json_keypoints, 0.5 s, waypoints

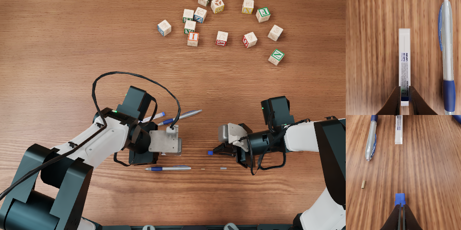R 222 -73 14, -4 83 -56, 99 -4 -13, 5. L 221 89 19, -6 -40 -91, -100 3 5, 10. Camera 30 54 898, 32 -1 -95, -1 -100 0
{"right": {"points": [226.8, -172.1, 81.8, 209.5, -72.4, 16.1, 234.0, -73.3, 12.9]}, "left": {"points": [228.4, 137.2, 128.3, 205.8, 89.3, 19.6, 236.0, 88.3, 17.9]}}

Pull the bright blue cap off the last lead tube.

{"right": {"points": [228.9, -179.8, 80.7, 208.1, -80.5, 14.4, 241.8, -80.9, 11.9]}, "left": {"points": [228.6, 130.4, 133.3, 208.0, 89.5, 21.6, 235.2, 88.6, 20.2]}}
